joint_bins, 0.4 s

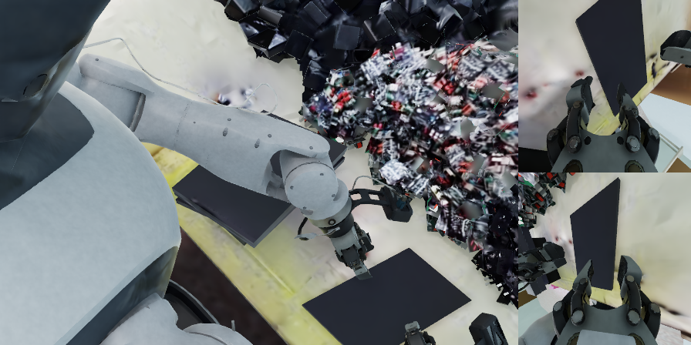R joints -123 -34 104 -104 0 4 37, 316 -380 54, 51 35 -78, -20 -84 -51, 45. L joints 41 -101 -19 -57 25 17 -47, 346 -230 49, 7 -56 -82, -54 -71 44, 39. Camera 37 -287 987, 30 30 -91, 71 -70 0

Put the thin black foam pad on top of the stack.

145 123 106 141 120 124 120 77 131 116 130 154 129 116 140 82
